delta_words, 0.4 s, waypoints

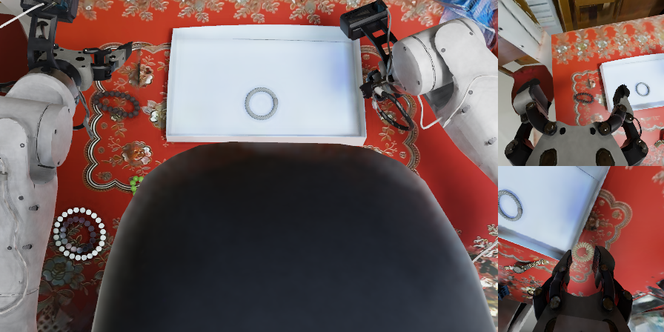R 218 956 444, -13 95 28, 91 0 42, 39. L -247 843 469, 11 56 82, 99 1 -14, 120. Camera 1041, 0 95 30, 100 0 0

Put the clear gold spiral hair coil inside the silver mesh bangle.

R left 165 down 4 near 4 ccw 1 close 5
